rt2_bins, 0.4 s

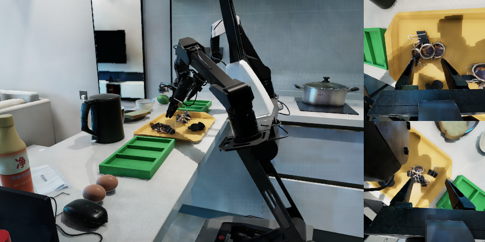R 342 -133 121, 48 38 -79, 62 -79 0, 72. L 357 59 66, 34 39 -86, 20 -92 -33, 58. Camera -152 1132 389, 37 -89 -28, -92 -38 0

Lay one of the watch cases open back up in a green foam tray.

0 128 128 128 128 128 128 76 134 134 114 134 136 126 109
